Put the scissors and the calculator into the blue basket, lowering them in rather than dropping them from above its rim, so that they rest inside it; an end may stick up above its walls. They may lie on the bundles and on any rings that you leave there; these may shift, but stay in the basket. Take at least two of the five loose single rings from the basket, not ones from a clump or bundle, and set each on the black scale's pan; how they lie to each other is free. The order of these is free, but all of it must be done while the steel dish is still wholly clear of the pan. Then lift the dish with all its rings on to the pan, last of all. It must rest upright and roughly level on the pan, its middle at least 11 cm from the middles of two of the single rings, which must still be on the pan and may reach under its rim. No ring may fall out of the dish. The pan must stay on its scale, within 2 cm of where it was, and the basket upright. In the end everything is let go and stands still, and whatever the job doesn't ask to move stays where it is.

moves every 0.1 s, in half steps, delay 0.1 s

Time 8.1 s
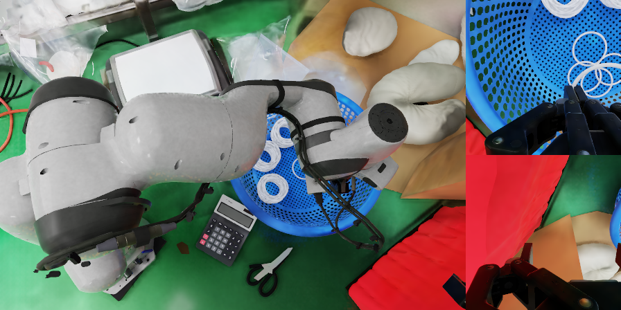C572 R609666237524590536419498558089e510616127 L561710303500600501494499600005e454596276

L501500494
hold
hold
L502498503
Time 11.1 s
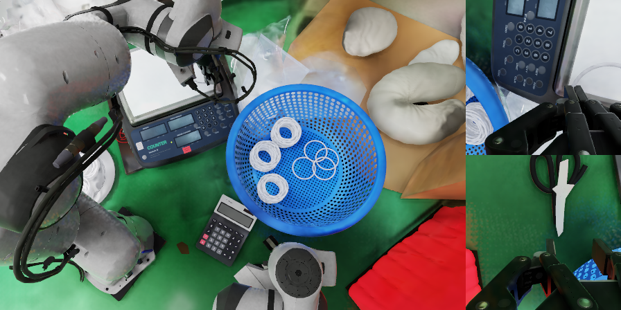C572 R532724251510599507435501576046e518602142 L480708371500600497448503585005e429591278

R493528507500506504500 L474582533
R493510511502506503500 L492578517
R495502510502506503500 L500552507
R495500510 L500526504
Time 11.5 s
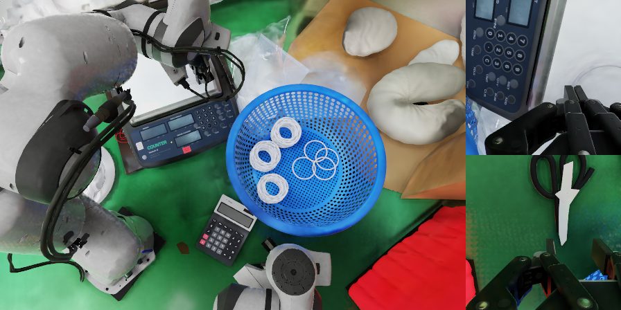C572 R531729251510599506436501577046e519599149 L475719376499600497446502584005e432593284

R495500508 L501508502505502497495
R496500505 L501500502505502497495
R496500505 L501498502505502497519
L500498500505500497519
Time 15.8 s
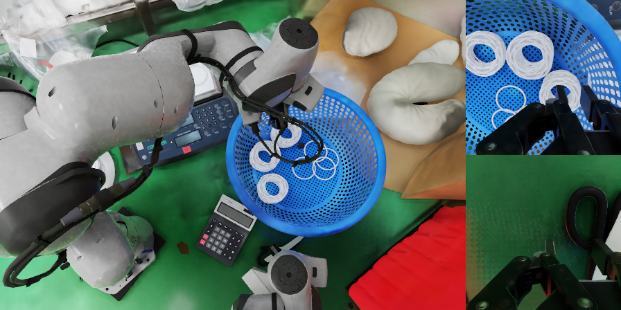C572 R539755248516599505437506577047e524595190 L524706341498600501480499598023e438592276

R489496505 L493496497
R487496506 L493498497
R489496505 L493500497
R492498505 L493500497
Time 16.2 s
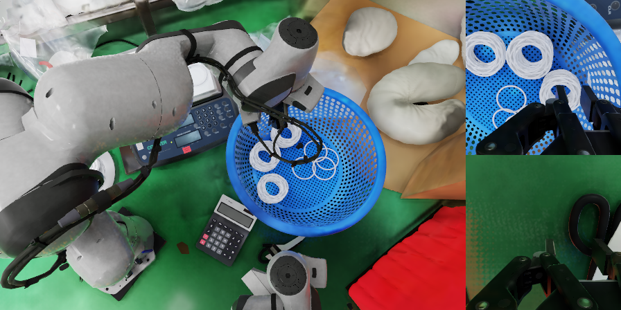C572 R539755248516599505436506577047e523595189 L524705341498600501481498598023e437592275

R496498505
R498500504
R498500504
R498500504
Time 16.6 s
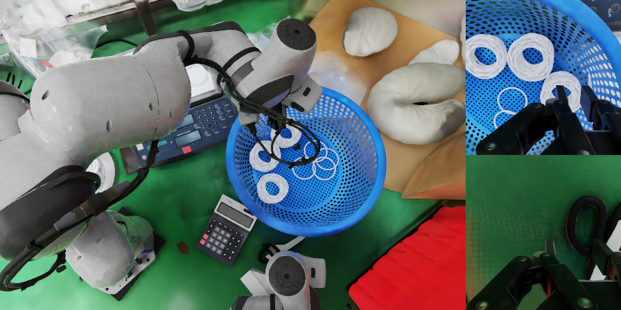C572 R538755248516599506436506577047e523594189 L523705341498600501482498598023e437591274

R498500504
R498490504 L545504474499508498500
R499480503 L586508446499516498500
R498474501 L627510420499524498500
R497470499 L653514409498526497500
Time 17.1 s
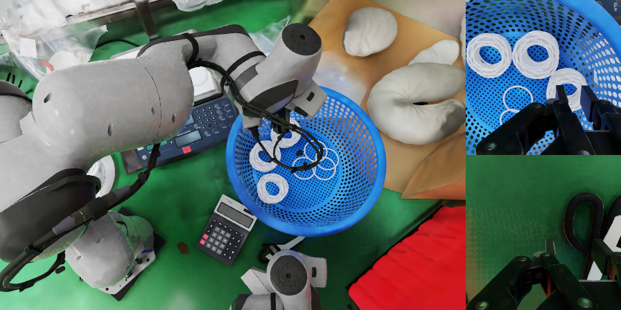C572 R538753249515599506437505577047e523594187 L527705337498600502487498599023e438592274

R493472500498496501500 L662518408496526498500
R489474505 L663522414496524498500
R484482508499492503509 L659542422496524500500
R479492508498492504509 L650562427496524500500
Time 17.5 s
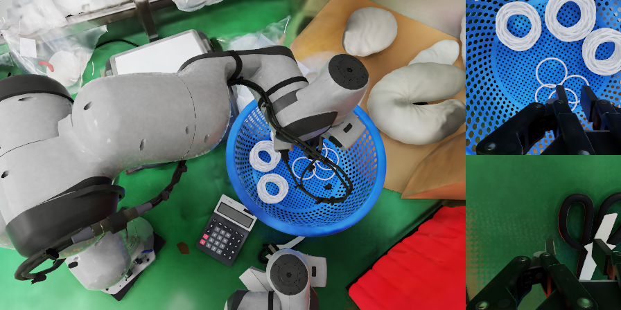C572 R536750249514599506436504577048e523594181 L548706321500600501503499600023e446594277

R478500507496492505511 L622598447498516501500
R475504506497492507500 L601628465498508501500
R471508506495492508510 L573650485
R468512506495492508505e514498529 L554660497
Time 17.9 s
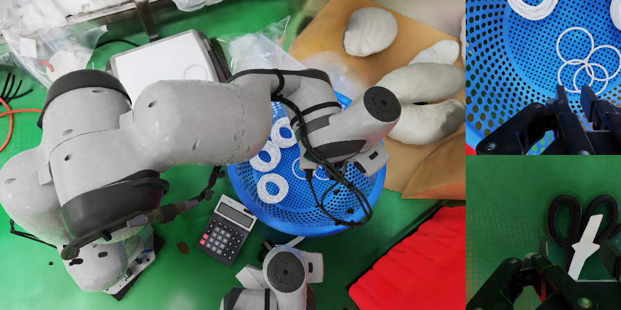C572 R533748251512599507434503575061e522594180 L562718312500600500513500599023e459600282

R467514507494492509509e517498534 L543650501
R468512509495492510500 L537638503
R467512511495492510508 L533616503
R466512510496492512500 L528598504
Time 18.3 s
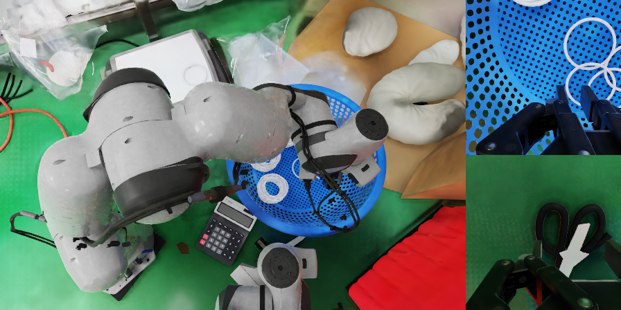C572 R529749253510599507431502572071e523594182 L565739311499600498514502599023e469607288

R466512510497492511508 L527566505503496498500
R467510511497490511505 L524540504503496498500
R474508511498492508500 L524520504503496498500
R482506509500496507500 L521510503503496498500
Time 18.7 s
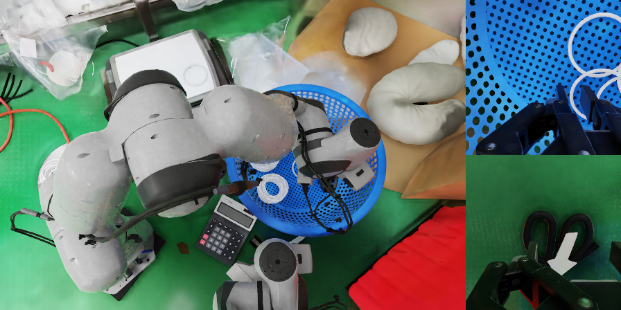C572 R525751254506600505429501570080e525593186 L566748311499600498514502599023e474612290

R487504506 L519508504503496498500
R490502504 L517510504504496500500
R492502503 L515512502
R495502503 L512512500
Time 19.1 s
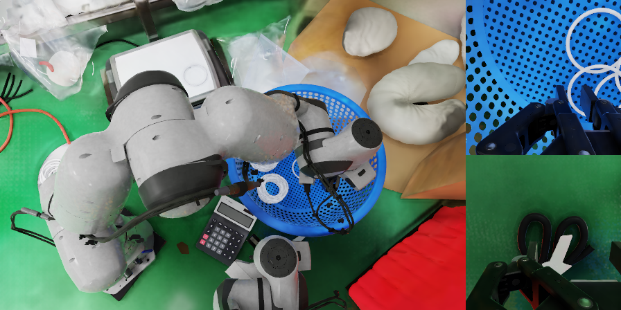C572 R524751255504600504428500569080e527593188 L567748311499600499513501599023e475613290

R496502500 L507510500
L501504502
L499500503
R502502496 L498496501
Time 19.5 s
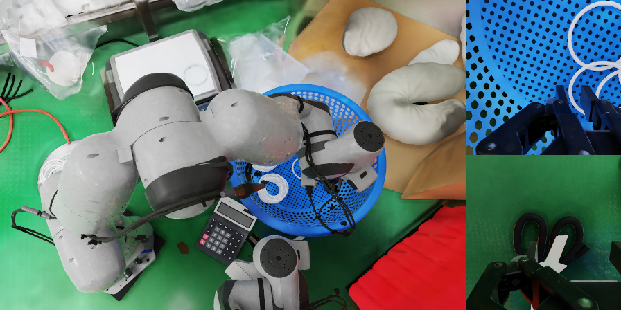C572 R523751255503600505428499569080e529593189 L569749311499600500512500599023e476614290

R505502497 L498496501
R505502497 L497496499
R503500498 L497496499
L497496499
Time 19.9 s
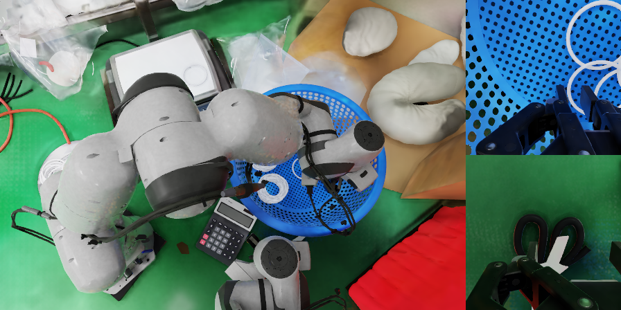C572 R523751255503600505428499569080e530593190 L569749312500600500512500599023e476614290

L497496499
L497498499
L497498499
L497498499
L497498499
L497498499
L497498499
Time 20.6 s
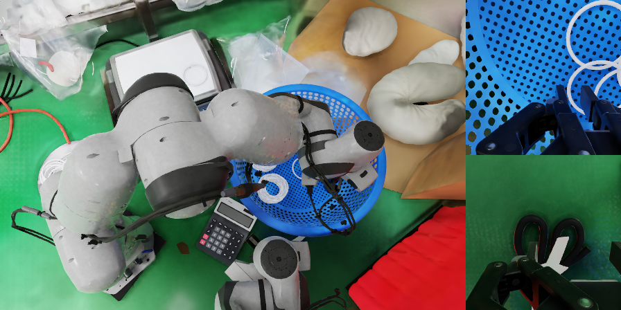C572 R523751255503600505428499569080e530593189 L569749312500600500512500599023e476614290

L497498499
L497498499
L496498498
L496498498
L496498498
L496500498
L494500499
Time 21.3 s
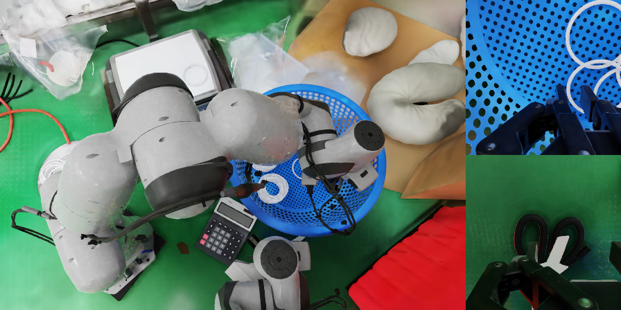C572 R523751255503600505428499569080e529593189 L569749312500600500512500599023e476614290

L496500498
hold
hold
hold
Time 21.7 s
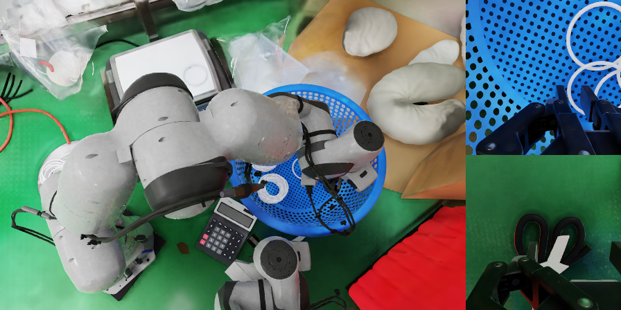C572 R523751255504600505428499569080e529593189 L569749311499600500512500599023e476614290

hold
L499506498
L497512499497498499500
L498514501
L501516502
L504520500
L507522500
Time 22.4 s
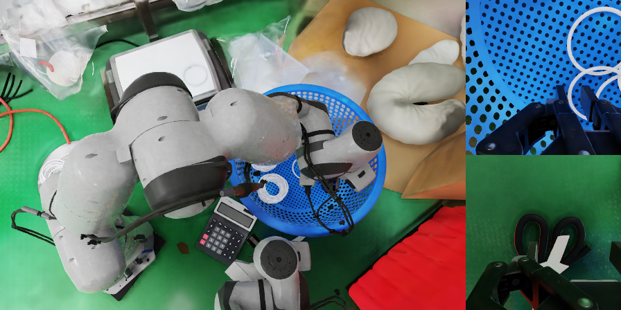C572 R523751255504600505428499569080e529593189 L567750312499600500512500599023e476614290

L509526499
L512528500
L514530500
L515532502
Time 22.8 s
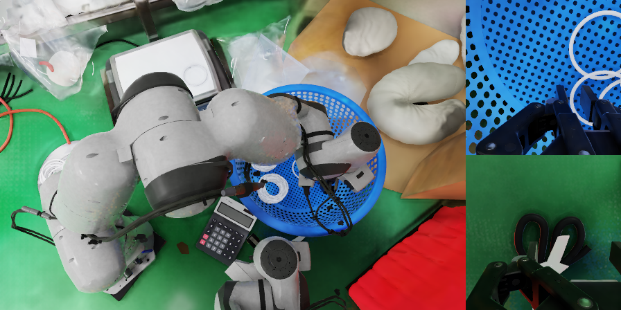C572 R523751255504600505428499569080e529593189 L566751311498600499512501599023e476614290

L515532502
L517532504
L517532504
L516532507
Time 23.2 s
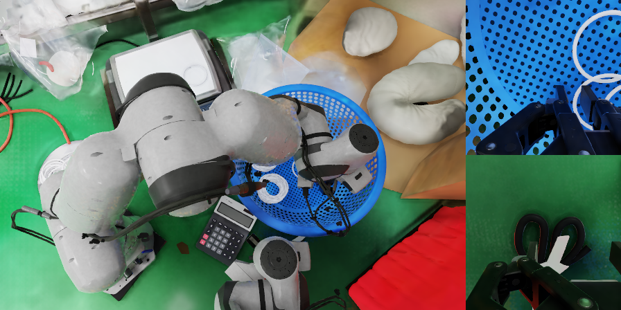C572 R523751255504600505428499569080e529593189 L566754311498600499512501599023e477615291

L516534507
L516538507
L515542505
L513546506
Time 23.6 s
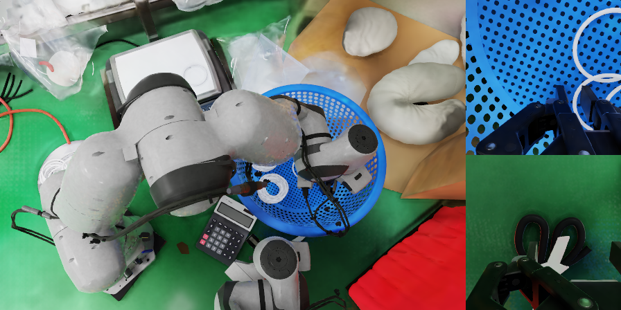C572 R523751255504600505428499569080e529593189 L567754311499600499512501599023e478615291

L500500500500500500500
L500500500
hold
hold
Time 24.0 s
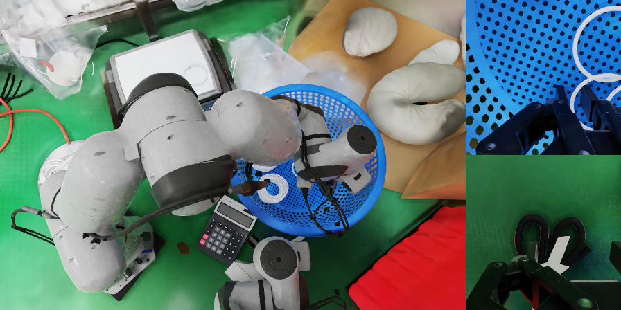C572 R523751255504600505428499569080e529593189 L567755311499600499512501599023e478616291

L500498500500500500477
L500498500500500500477
L500498500500500500479
L500498500500500500488
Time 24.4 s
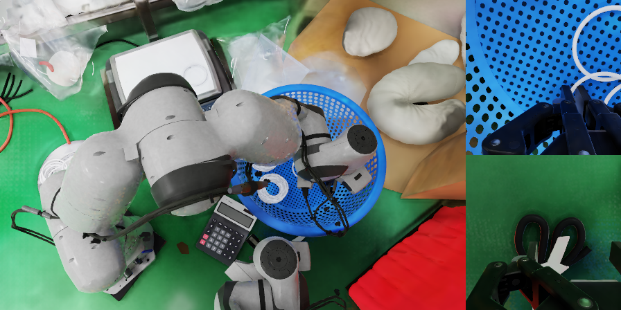C572 R523751255504600505428499569080e529593189 L567754311499600499512501599008e478616291

L500496500500500500495
L500492500500500500495
L500472500500500500495
L499454498
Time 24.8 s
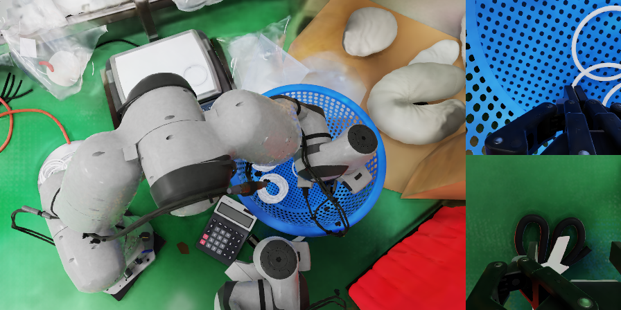C572 R523751255504600505428499569080e529593189 L567754311499600499512501599005e477615291

L499444498
L499440498
L498412497
L497386495
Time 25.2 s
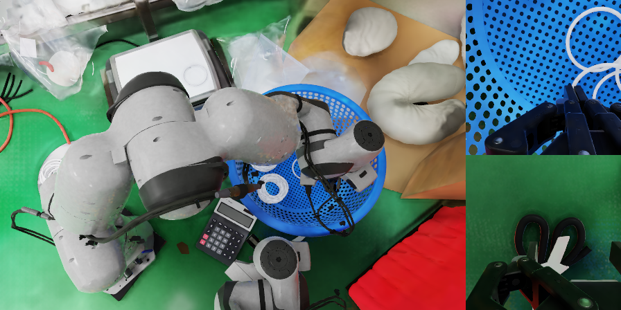C572 R523751255504600505428499569080e529593189 L567746311499600501513499599005e474611289

L497360495
L499344494
L499340494
L501340494
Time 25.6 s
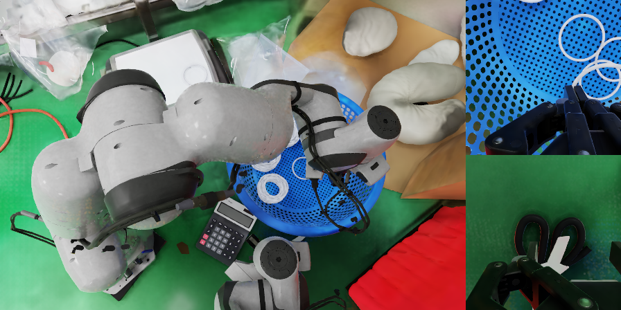C572 R523751255504600505428499569080e529593189 L567726312498600502512499599005e466604285

L506392494494500499495
L508442495493500497495
L510484494493500497495
L513508494492500498495
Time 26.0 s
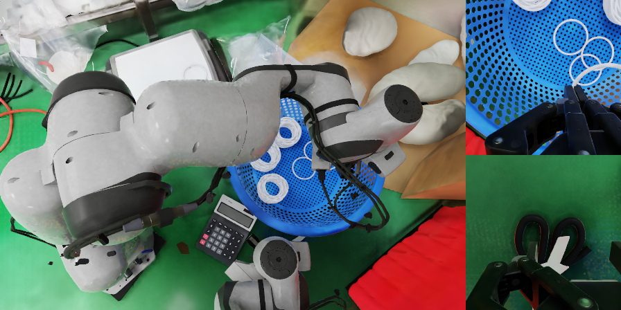C572 R523751255504600505428499569080e529593189 L565708312499600503512498599005e458599281

L513512494492500498495
L513512494492500498495
L514510496494500499495
L513504499
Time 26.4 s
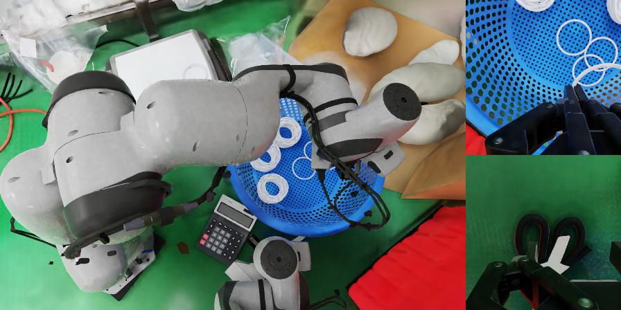C572 R523751255504600505428499569080e529593189 L565709311498600500512500599005e459599281

L514500500
L513498501
L508498502
hold
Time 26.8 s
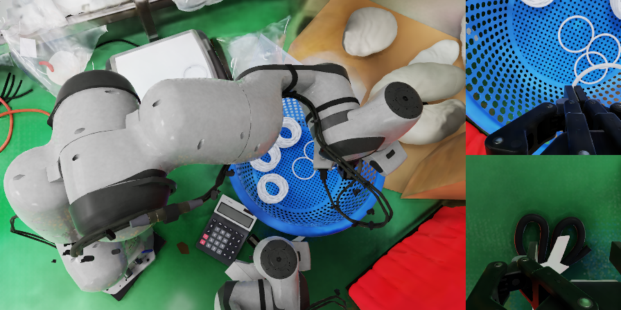C572 R523751255503600505428499569080e529593189 L567710311499600499512501599005e460600282

hold
hold
hold
Re528496511
Re555494520
